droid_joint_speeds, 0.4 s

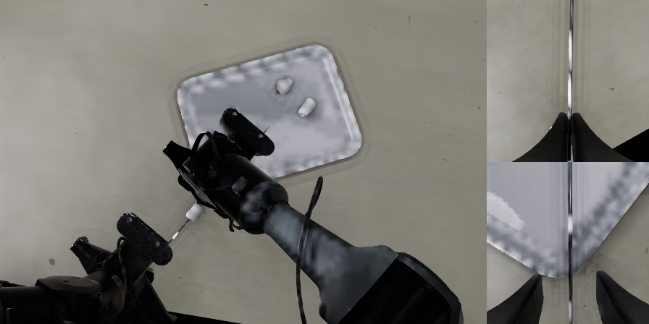R joints 56 118 -78 3 50 83, 228 42 41, 8 6 -100, -48 -87 -9, 39. L joints -77 75 -22 22 32 -64, 94 120 44, 25 -14 -96, -51 -86 -1, 1. Camera 70 -27 888, 24 4 -97, 16 -99 0

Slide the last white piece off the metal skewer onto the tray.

[0.16, 0.00, 0.00, 0.00, -0.01, 0.15, 0.60, 0.00, 0.00, 0.00, 0.00, 0.00, 0.00, 1.00]
